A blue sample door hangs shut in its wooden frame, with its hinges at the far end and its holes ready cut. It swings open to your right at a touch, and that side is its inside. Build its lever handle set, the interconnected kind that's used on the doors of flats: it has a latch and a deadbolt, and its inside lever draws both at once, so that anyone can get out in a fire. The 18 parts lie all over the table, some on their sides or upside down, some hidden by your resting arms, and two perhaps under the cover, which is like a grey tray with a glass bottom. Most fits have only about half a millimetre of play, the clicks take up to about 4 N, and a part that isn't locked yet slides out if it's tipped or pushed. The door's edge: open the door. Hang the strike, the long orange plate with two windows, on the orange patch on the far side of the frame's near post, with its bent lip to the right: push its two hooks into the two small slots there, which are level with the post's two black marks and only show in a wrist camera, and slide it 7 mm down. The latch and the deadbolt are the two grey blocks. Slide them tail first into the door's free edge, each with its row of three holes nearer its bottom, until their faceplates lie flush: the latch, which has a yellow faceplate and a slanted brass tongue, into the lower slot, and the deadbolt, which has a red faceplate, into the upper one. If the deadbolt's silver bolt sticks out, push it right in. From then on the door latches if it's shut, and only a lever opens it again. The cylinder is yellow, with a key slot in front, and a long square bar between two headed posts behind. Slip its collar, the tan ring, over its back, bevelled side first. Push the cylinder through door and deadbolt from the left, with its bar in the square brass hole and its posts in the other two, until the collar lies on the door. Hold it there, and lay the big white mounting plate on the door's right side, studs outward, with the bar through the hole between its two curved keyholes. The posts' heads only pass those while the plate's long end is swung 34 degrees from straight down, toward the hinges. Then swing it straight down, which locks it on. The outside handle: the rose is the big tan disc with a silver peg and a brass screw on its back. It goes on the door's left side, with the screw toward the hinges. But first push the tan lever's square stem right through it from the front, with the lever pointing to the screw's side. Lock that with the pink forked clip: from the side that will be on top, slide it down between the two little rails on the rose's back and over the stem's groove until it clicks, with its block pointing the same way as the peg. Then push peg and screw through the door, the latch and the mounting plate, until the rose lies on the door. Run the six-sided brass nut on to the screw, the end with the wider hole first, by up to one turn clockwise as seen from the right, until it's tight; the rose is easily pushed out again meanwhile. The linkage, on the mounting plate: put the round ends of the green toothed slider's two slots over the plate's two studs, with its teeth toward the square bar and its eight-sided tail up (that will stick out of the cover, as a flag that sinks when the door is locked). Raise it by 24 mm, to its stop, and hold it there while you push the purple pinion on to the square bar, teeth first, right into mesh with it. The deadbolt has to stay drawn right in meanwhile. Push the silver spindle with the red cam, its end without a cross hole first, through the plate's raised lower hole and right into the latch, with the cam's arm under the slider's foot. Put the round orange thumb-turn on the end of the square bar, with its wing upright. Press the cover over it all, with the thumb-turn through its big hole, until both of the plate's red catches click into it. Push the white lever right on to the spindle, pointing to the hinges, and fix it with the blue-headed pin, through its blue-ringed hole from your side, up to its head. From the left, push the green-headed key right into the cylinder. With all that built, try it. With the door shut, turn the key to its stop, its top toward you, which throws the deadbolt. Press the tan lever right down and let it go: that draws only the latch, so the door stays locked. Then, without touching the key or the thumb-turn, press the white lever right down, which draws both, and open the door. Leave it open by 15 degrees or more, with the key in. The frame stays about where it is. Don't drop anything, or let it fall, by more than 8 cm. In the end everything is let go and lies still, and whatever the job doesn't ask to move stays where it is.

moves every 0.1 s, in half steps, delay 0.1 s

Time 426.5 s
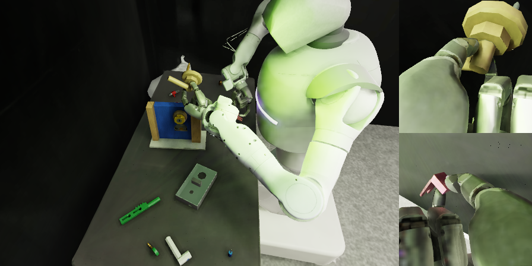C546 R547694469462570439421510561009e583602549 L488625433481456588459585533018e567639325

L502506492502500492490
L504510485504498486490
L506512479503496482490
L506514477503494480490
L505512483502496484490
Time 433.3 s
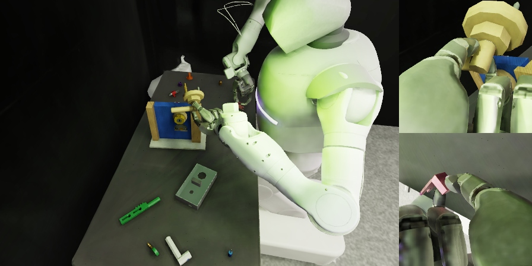C546 R549683479462570439421510561008e583583548 L493635416449467580502592540018e579634315

R502484517e494466490
R501482521
R502484517
R500492508e494482492
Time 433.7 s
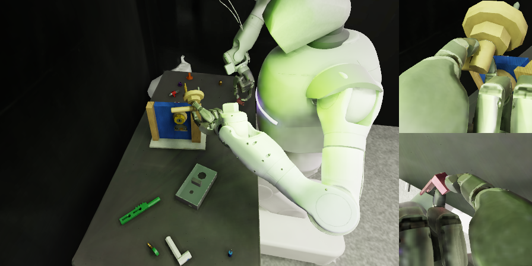C546 R549680483462570439421510561008e585578547 L493635416449467580502592540018e579634315

Re486484492
hold
hold
hold
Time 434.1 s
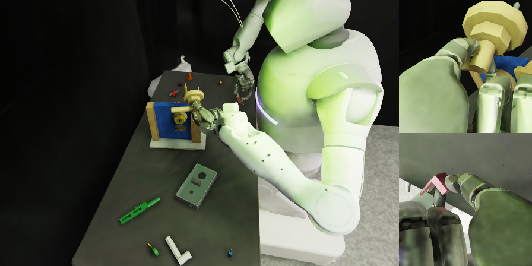C546 R549679484462570439421510561008e583576546 L493635416449467580502592540018e579634315

R500508492
R498516483
R497518479e462502488
R498512485e466496487
R500512485
